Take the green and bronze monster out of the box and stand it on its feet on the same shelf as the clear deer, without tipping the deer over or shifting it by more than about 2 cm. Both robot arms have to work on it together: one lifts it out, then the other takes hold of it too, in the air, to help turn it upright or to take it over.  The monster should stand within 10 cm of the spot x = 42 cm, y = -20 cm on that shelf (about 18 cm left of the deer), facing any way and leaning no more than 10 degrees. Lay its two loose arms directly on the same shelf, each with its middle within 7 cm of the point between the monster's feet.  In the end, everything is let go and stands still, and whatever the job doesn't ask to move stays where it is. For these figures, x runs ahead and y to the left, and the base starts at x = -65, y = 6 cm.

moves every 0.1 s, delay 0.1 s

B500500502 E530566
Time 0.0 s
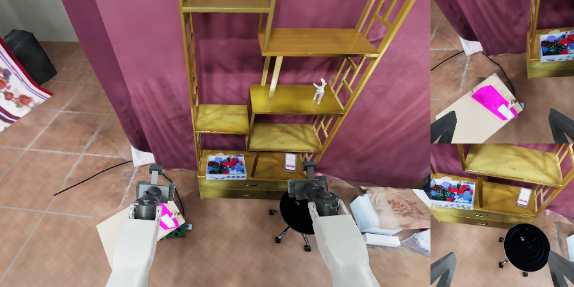C549 R584684361506562578599486503089e576654210 L441687360492563577599515498089e447654209 E501550

R503500500 L502503498 E529566
R503500500 L502503498 E515527
R503500500 L501503498
L501502499
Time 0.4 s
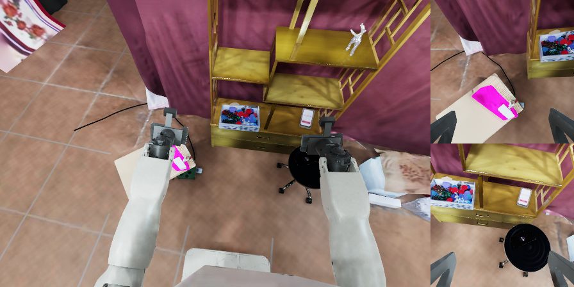C562 R597680355514562577599486493089e575649205 L456683367500563578598515488089e447649217 E506562

hold
R497513492502498501474 L500511490499504503460
R493525485504496502474 L499521480498508506460
R491538478504494503486 L499529473496510509470
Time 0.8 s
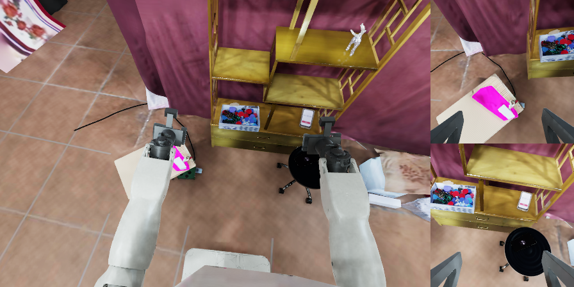C562 R597680355512559580599487494069e575649204 L457684366501563578598517485066e446649216 E506562

R496531481501496502500 L492522480497505507491
R497527483502497501500 L493519483498506506500
R494525485504496502500 L498520482498508507500
R492531482505494502500 L499526476497510508500
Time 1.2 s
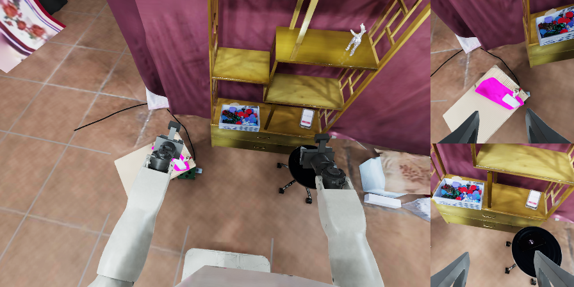C562 R594692348506555583600490499062e576649196 L457693358502566575594525475045e438648210 E506562

R495528482501496501500 L496520481498506506500
R496529481501496501500 L495521481497506506500
R494527484504495502500 L498522479497508507500
R492531482505495503500 L498525476497510508500
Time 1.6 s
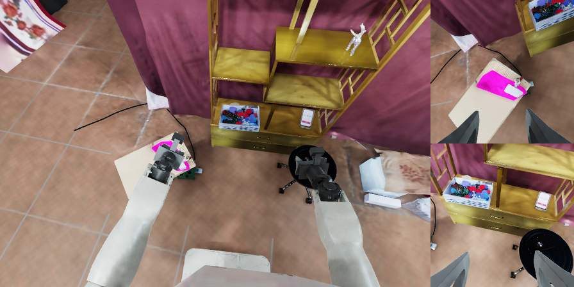C562 R591703342498549587600493506062e577648190 L458702350505568573587533463045e430646206 E506562

R496524485502497502500 L494519482498506506500
R495527483502496502500 L494521481498506506500
R493527484504495502500 L498522480498508507500
R494533481504495502500 L499526476497510508500
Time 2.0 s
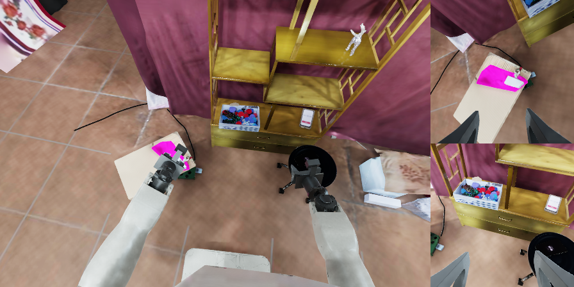C562 R588712336492545589599495511062e577648188 L456709344505570571581539455045e425644203 E506562

R497523486502497501500 L495519482497506506500
R495524485502496501500 L494519482497506506500
R493526484504495502500 L497522479498508507500
R493534480504495503500 L498526476498510508500
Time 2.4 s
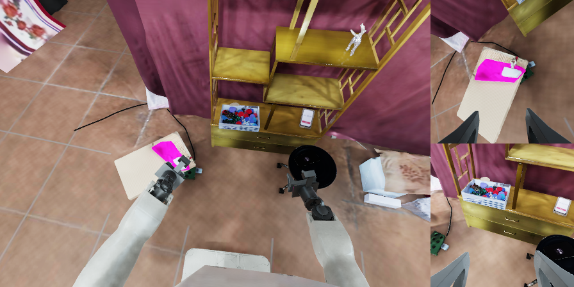C562 R585721331486540590599497517062e577648187 L456717336506573568572544446045e420642202 E506562

R497524486502497502500 L496520482497506506500
R496522488503496501500 L495520482497506506500
R493523488506495502500 L497522480498508507500
R493531484505495502500 L497524478498510509500
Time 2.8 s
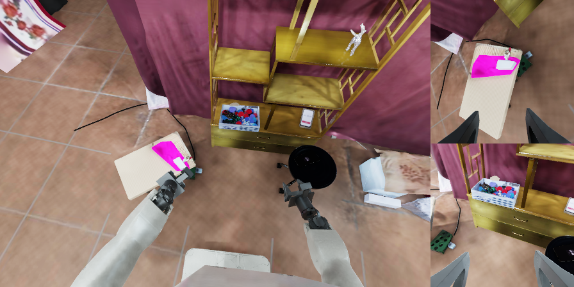C562 R582732324479534592597498523062e578648189 L456725329507575565561549438045e416640201 E506562

R497523488502497502500 L496518483497506506500
R495522488502497502500 L496518483497506505500
R493524488505495502500 L495521482498508507500
R491531486505495502500 L496525477498510509500
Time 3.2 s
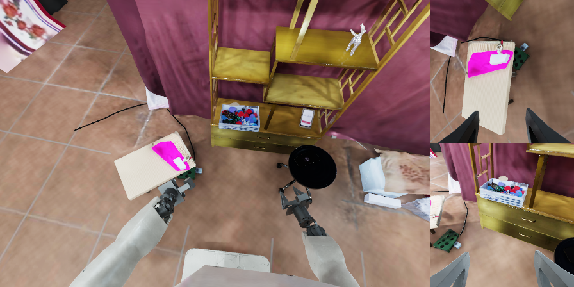C562 R581742318473529592596499529062e578649194 L456733321506578562550552431045e413639201 E506562

R494522490502497502500 L496518484498506506500
R493520491503497502500 L497517484498506505500
R491523488505495503500 L497520482498507507500
R491532486504495503500 L497524478498509508500
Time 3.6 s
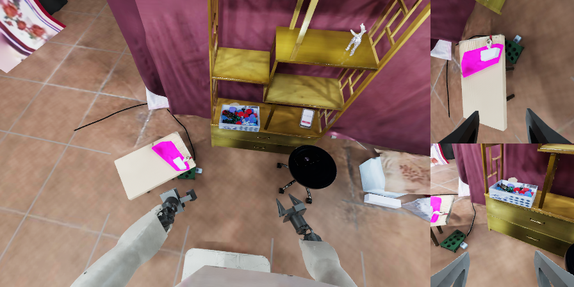C562 R578752312466523591594500535062e577650203 L456741314506580559537553424045e411638201 E506562

R493520494503497502500 L497518484498506505500
R493522493501497501500 L494520485498506506500
R495515496503498501500 L496514491499504504500
R495523489502497502500e489532488 L497519486498506505500
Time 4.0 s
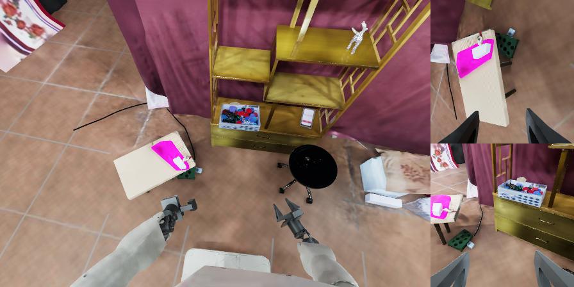C562 R577758310460518590591501541062e578653213 L457747306504582557525555420045e410639199 E506562

R496523487503497501500e489534484 L498517489499504504500
R491529483501497502500 L497523484498506506500
R487523488503497502500 L498519487498504504500
R494517493502499502500e491523491 L498514492499503502500
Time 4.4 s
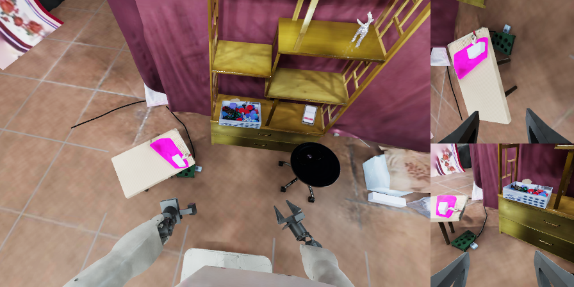C562 R574753304457515589590501544062e574650207 L456740301503583556517554418045e403633198 E506562

R495521490500498501500 L498518489499505503500
R495518492503498501500 L497515490499504503500
R491523489502496502500e487531491 L497521485498506505500
R494521491504498502500 L499516489499504504500
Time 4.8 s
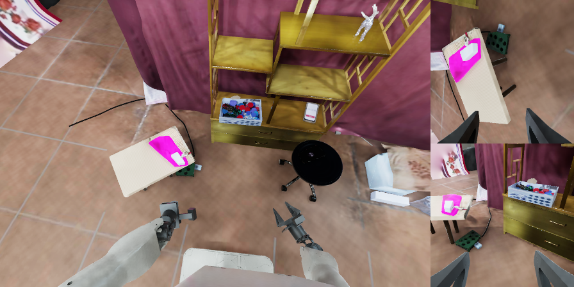C562 R575749305453512588588501547062e574650207 L457736300502584554511554416045e401630199 E506562

R490526487502498502500 L498521485498505505500
R490520490504497502500 L498516491499503503500
R495517493504498501500 L497514493499503502500e490522494
R498520492504499501500 L498516491499504503500e491522493
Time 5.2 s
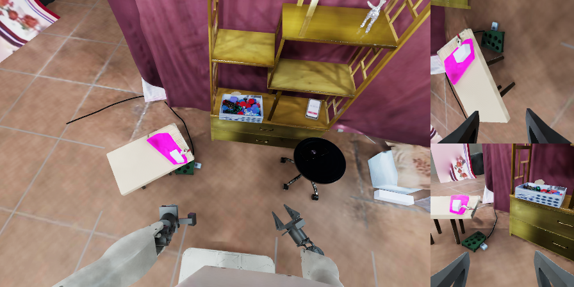C562 R570747299450508586586501550062e568652200 L455733294501585553504552415045e393628197 E506562

R496523490503498501500 L498520487499505504500
R495523489502498502500 L499521484498505504500
R493521490502498502500 L498518487498504504500
R496518493502498501500 L497514493499503503500
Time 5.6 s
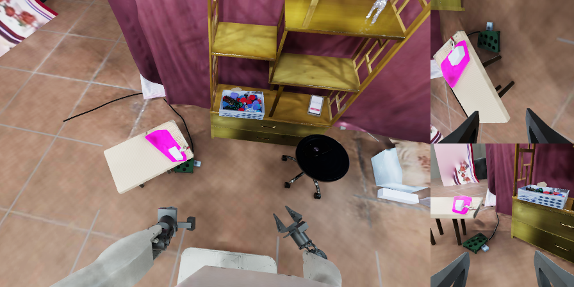C562 R571743298448504585585501552062e567652198 L456728292500586551496551414045e391624198 E506562

R497515495 L498512495500502502500e500515492
R498512495501499500500 L498511495500502502500e501515490
R496510496502499501500e487512504 L500510491499502502500
R495510496e489516500 L504511489
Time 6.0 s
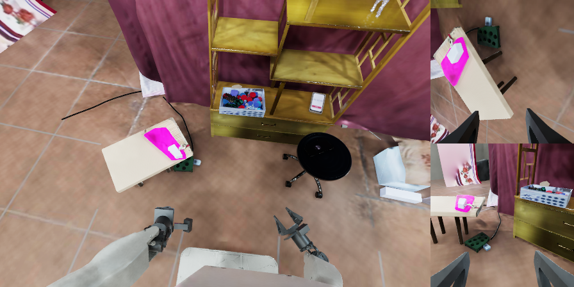C562 R570741293446502584584500554062e564652194 L453724289498586552491551415045e388622195 E506562

R495512497e489511505 L502510492499502501500e502510493
R493508498 L499507496
R497505500 L499505498
R499502501e498501505 L502503498
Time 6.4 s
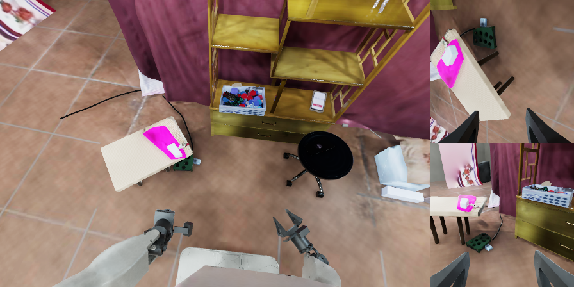C562 R568738291447501585585500553062e558649194 L452721287497586551488550414045e386619194 E506562

L502502499
L502502499
R498501501 L502502499
R498501501 L502502499
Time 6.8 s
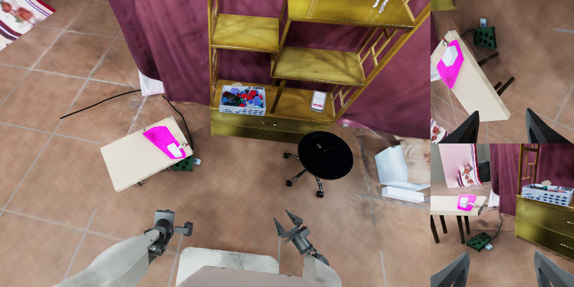C562 R568738291447501585585500553062e558649194 L452721287498586551487550414045e386619194 E506562

R498501501 L501502499
L501502499
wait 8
B505500498
B510501496
B514502494
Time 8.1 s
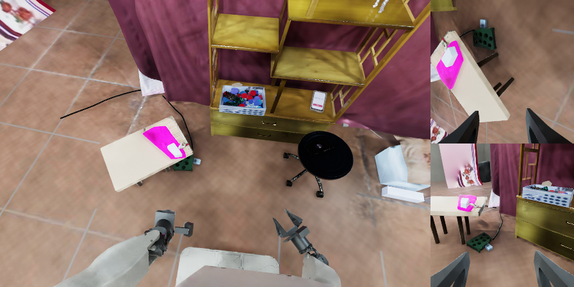C562 R568738291447501585585500553062e558649195 L452721287498586551488550414045e386619195 E506562

B518502493
B520503492
B520503492
B521504492
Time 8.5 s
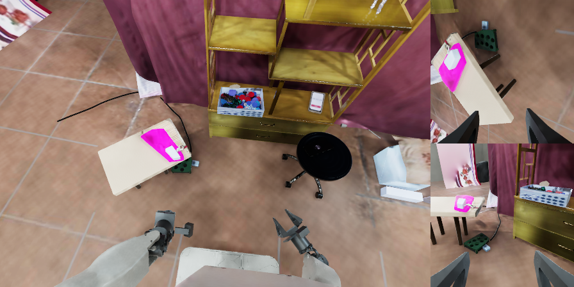C562 R566738290447501585585500553062e556650194 L451722285498586550488550414045e384620193 E506562

B520504492
B520504492
B520504493
B520504493
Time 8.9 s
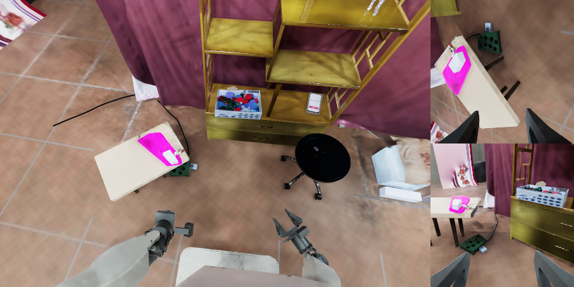C562 R570737287447501584584500553062e561649191 L455721282498586550488550414045e389619189 E506562

B521504492
B521504492
B521504492
B520503492
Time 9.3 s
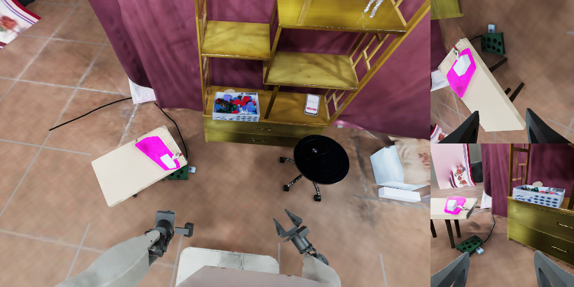C561 R563736293447501585585500553062e553648196 L448719288498586550487550414045e381618196 E506562

B520503493
B520503493
B520504492
B520504492
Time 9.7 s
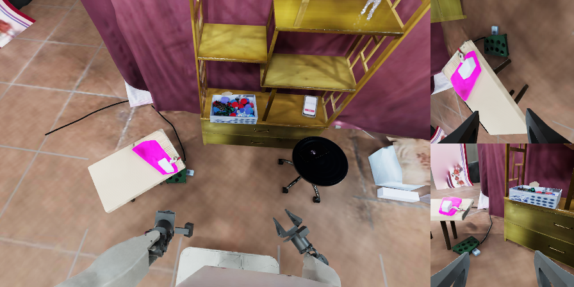C562 R565743291447501585585500553062e555654194 L450726285498586550488550414045e384624193 E506562

B520504492
B520504492
B520504493
B520504493
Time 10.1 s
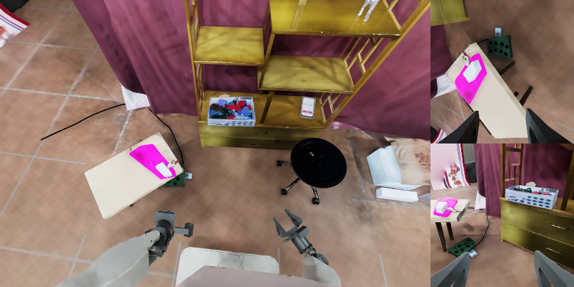C562 R565736292447501585585500553062e555647195 L450719287498586550488550414045e384617195 E506562

B521504492
B521504492
B521504492
B520504492
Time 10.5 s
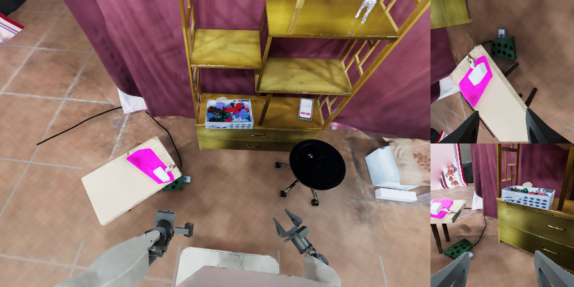C562 R570739293448501585585500552062e560650196 L455722288498586550487550414045e388620196 E506562

B520504492
B520504493
B520504493
B520504492
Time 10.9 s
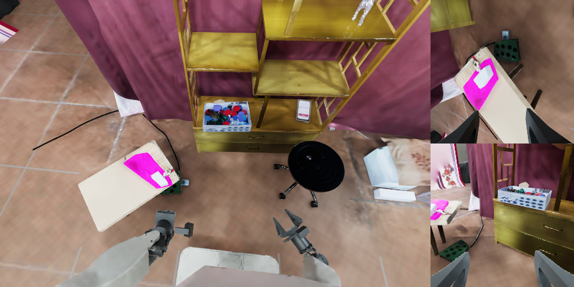C562 R566740291447501585585500553062e557651195 L451723286498586550488550414045e385621194 E506562

B520504492
B520504492
B520504492
B520504493
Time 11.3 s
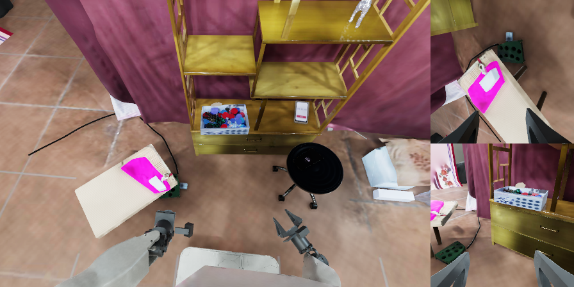C562 R571738294447501585585500553062e561649198 L455721289498586550488550414045e389619197 E506562

B520504493
B520504492
B520504492
B520503492
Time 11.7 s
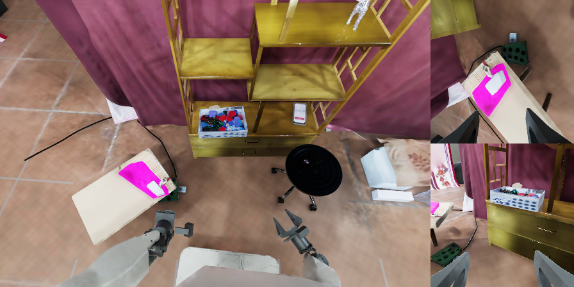C561 R569742295447501585585500553062e559654199 L453726289498586550488550414045e387624197 E506562

B520503492
B521503493
B521503493
B521503492
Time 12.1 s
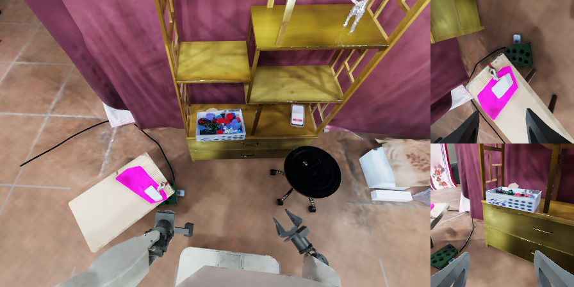C562 R568738290446501584584500554062e559650194 L453722284497586550489550414045e388620191 E506562

B521503492
B520503492
B520503492
B520502493
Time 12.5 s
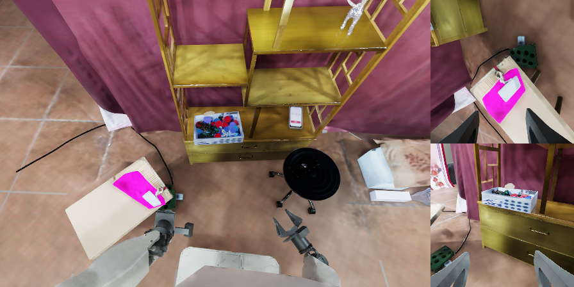C562 R569738294446501584584500554062e560649197 L454721288497586550489550414045e388619194 E506562

B520502493
B520502492
B521502492
B521502492
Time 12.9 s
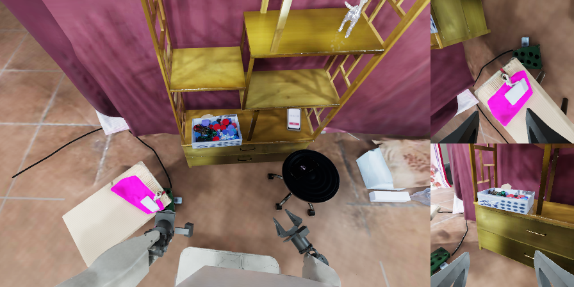C562 R574739294444501583583500556062e568650197 L459722285496586550491550414045e396620191 E506562

B521502492
B521501493
B520501493
B520501492
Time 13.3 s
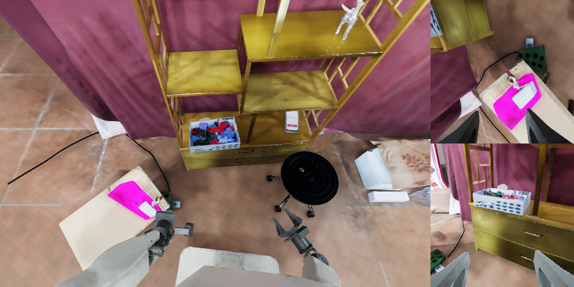C562 R567740293446501584584500554062e558651196 L452723287497586550488550414045e386621194 E506562

B520501492
B521502492
B521502492
B521502493
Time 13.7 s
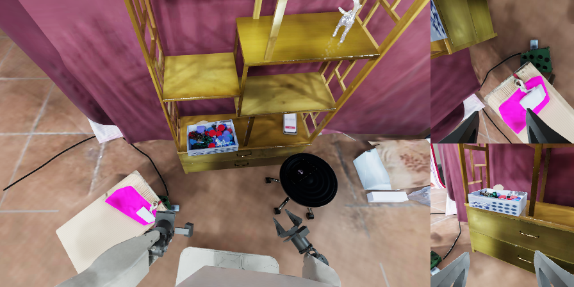C562 R569739290447501585585500553062e559650193 L454722284498586550488550414045e388620192 E506562

B521502493
B521501492
B520501492
B520501492
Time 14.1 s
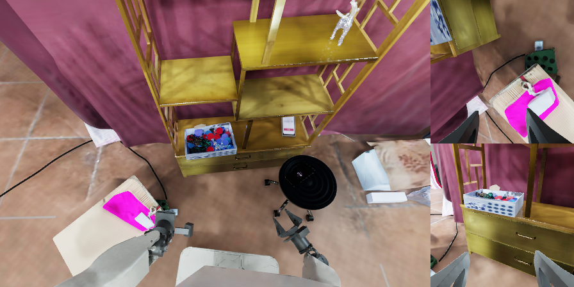C562 R565738291448501585585500552062e555650195 L450721287498586550487550414045e383620195 E506562

B520501492
B521502493
B521502493
B521502492
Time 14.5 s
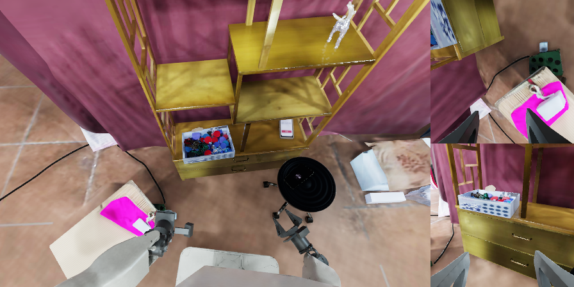C562 R565740291447501585585500553062e556652194 L450724285498586550488550414045e384622193 E506562

B521502492
B521501492
B521501492
B521501493
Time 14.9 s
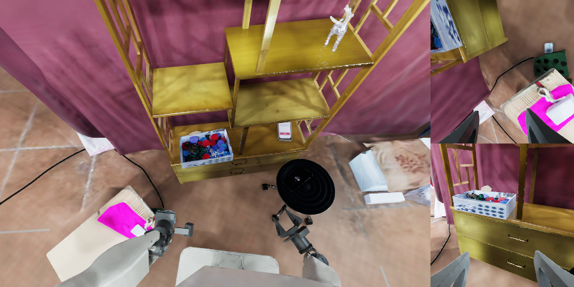C562 R569738294447501585585500553062e559649198 L454721289498586550488550414045e388619196 E506562

B520501493
B520502492
B520502492
B520502492
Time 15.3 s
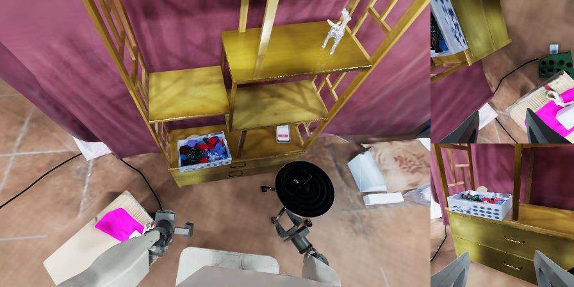C562 R570738295446501584584500554062e561650199 L455722289497586550488550414045e389620197 E506562

B521502492
B521502493
B521501493
B521501492
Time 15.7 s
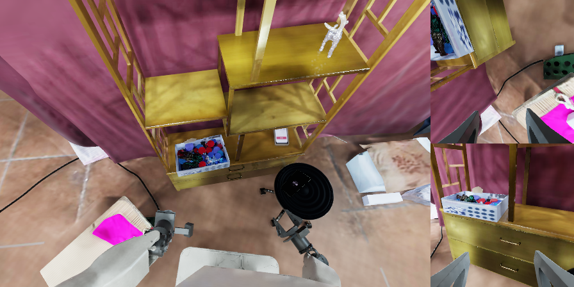C561 R570735294447501585585500553062e561647198 L455719289498586550488550414045e389617197 E506562

B521501492
B521502492
B521502492
B521502492
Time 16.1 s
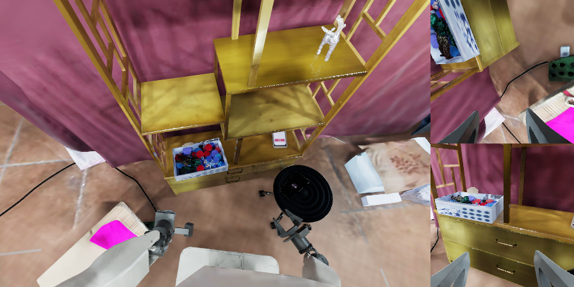C562 R569738290447501585585500553062e560649194 L454721285498586550488550414045e388619192 E506562

B520502493
B520502493
B520502492
B521501492
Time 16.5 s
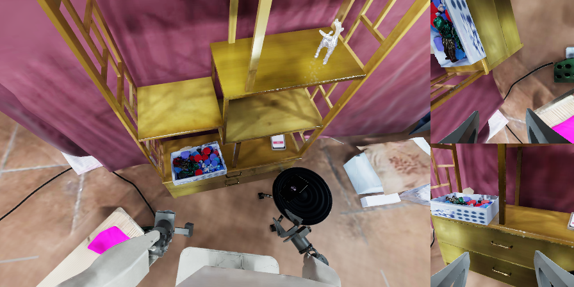C561 R565739293447501585585500553062e555650196 L450722288498586550487550414045e383620196 E506562

B521501492
B521501492
B521502492
B521502493
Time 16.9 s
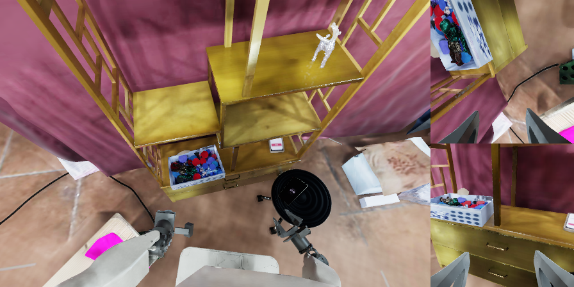C562 R558735294446501584584500554062e549647198 L443719288497586550488550414045e377617195 E506562

B521502493
B521502492
B521502492
B520502492
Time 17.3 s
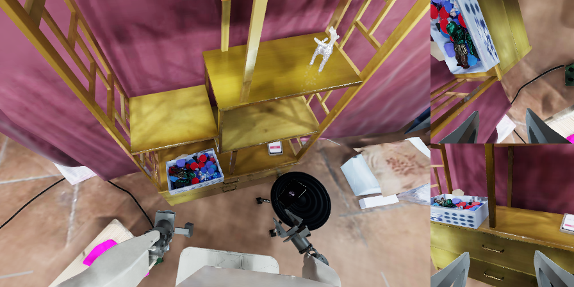C562 R565737293447501585585500553062e556648196 L450720287498586550488550414045e384618195 E506562

B520502492
B520501493
B521501493
B521501492
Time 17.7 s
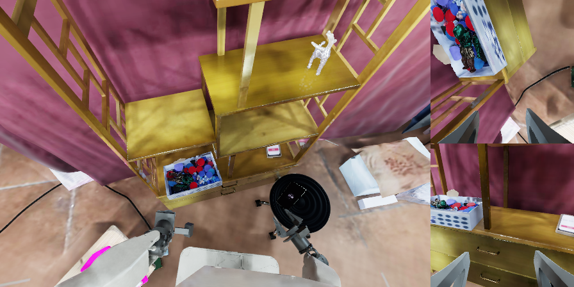C562 R568738292447501585585500553062e558649196 L453721287498586550488550414045e387619194 E506562

B521502492
B521502492
B521502492
B521502492
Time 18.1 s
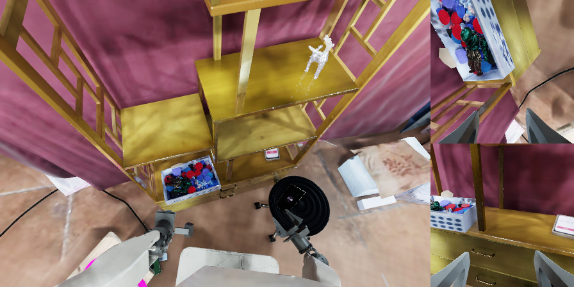C562 R566738293447501585585500553062e556650197 L450721288498586550488550414045e384620195 E506562

B521502492
B521502493
B521502493
B520502492
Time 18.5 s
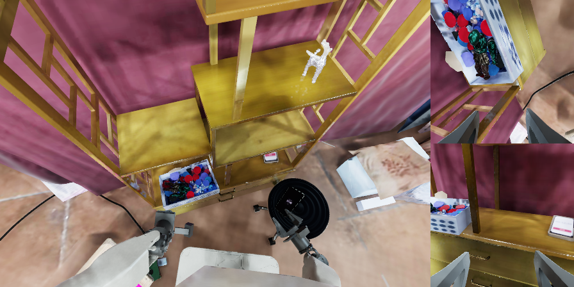C562 R569738292446501584584500554062e561649195 L454721285497586550489550414045e389619192 E506562

B520502492
B520502492
B516501495
B511500497
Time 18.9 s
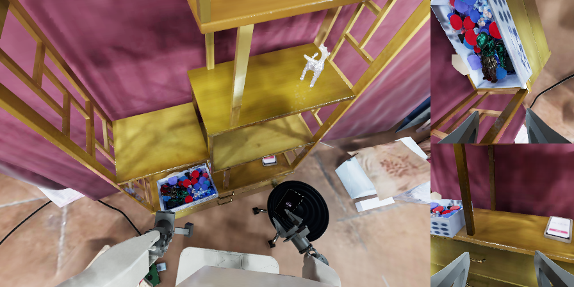C562 R568737292448501585585500552062e557649195 L453720288498586550487550414045e385619196 E506562

B506500499
hold
hold
hold
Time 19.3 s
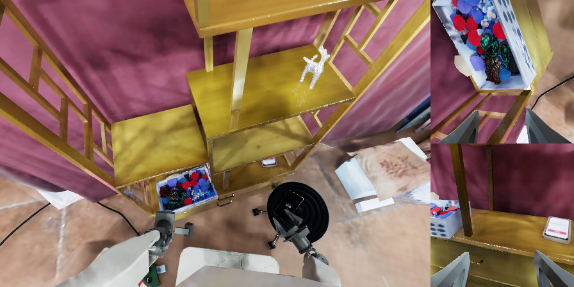C562 R568737291448501585585500552062e557649195 L453720287498586550487550414045e386619196 E506562

L500511511496500500500
L500521523491501500500
L500520531492500499500
L499516537495500499500
L500520533492500499500e518521526
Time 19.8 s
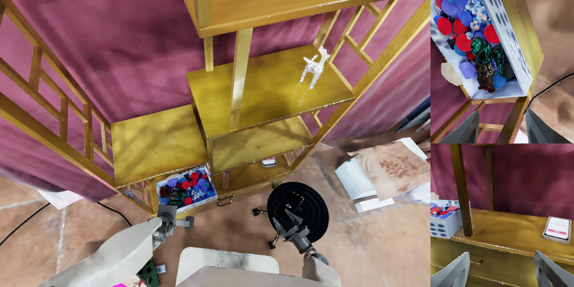C562 R568737291448501585585500552062e557649195 L453727294499591541486540410045e389623203 E506562

L501522525491500500500e519519523
L504521528493499499500
L503520529493500499500
L501519528493500500500
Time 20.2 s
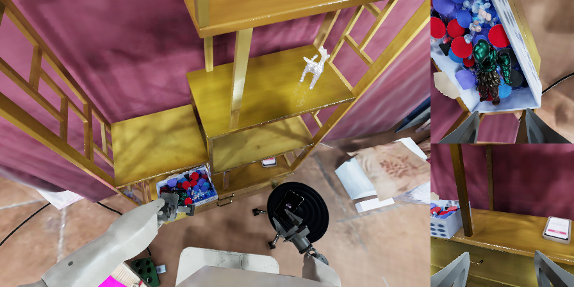C562 R568737291448501585585500552062e557649195 L453735304499596530486529405045e395629212 E506562

L501511519496500500500
L502509515497500499500
L502512511495500499500
L501514510495500500500
